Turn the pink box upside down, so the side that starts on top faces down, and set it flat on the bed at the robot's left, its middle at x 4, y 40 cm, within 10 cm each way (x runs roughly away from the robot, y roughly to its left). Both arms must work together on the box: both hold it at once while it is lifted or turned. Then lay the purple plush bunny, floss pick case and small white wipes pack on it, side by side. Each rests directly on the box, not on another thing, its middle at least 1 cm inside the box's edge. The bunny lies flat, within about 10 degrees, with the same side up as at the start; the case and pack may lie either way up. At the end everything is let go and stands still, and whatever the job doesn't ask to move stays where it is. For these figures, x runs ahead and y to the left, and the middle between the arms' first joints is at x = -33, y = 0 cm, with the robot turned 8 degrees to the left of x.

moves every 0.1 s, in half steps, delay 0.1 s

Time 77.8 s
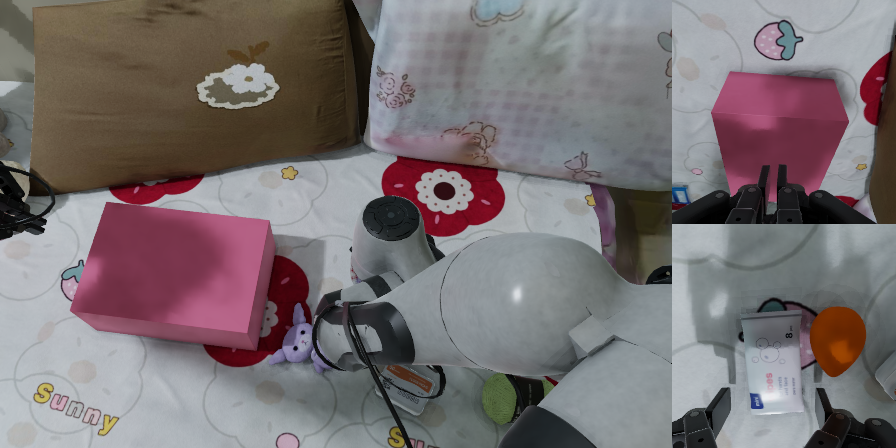C563 R511742335500600500513500401074e545588266 L387689350555584501504497600010e412577263

R502500496
R502500496
R502500496
R502506496
R500510496
R500512496
R500512498
R500508500500500500460
R500506504502500502460
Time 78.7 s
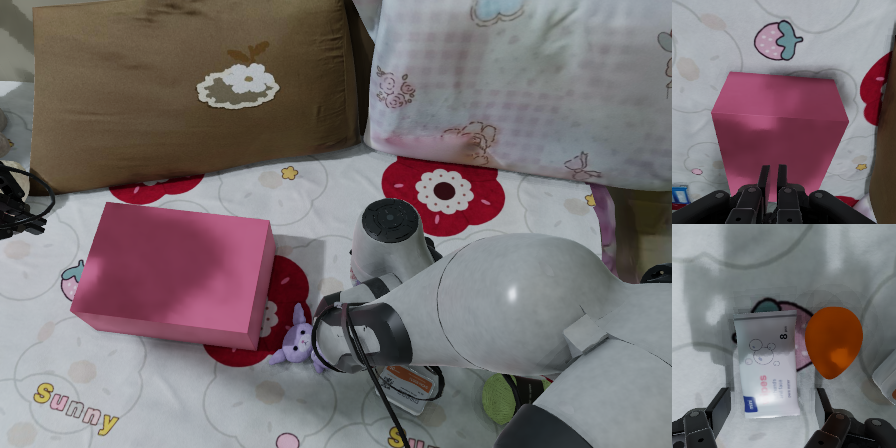C563 R511743333501600499513499401073e544589267 L387689350555584501504497600010e412577263

R499502506502500502460
R499502506502500502460
R499502506502500502460
R498502504502500500460
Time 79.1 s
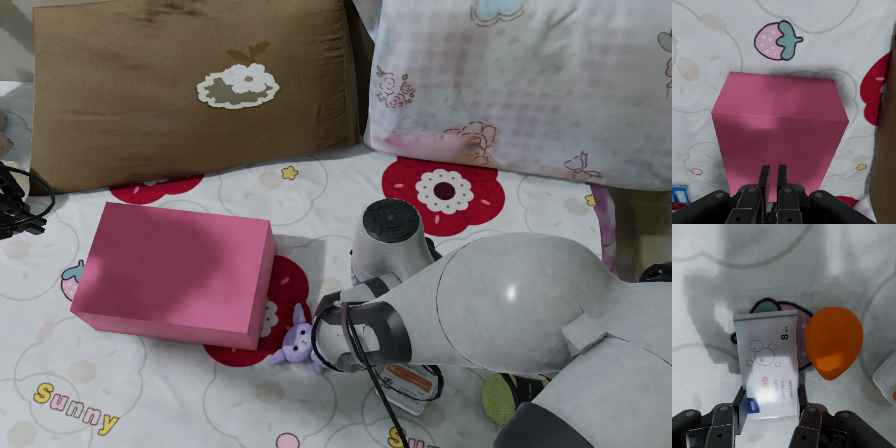C563 R511744333500600499513499401043e544589267 L387689350555584501504497600010e412577263

R498502504502500500460
R498502504
R500502504
hold
